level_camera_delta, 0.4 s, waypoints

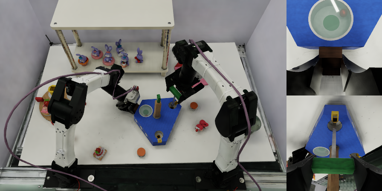R 128 775 486, -4 100 3, 58 5 -82, 66. L -47 905 487, 75 57 -34, -43 3 -90, 32. Camera 942, -1 85 53, 100 1 0

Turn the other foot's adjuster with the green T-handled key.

R506462477511462502489 L500500500500500500488
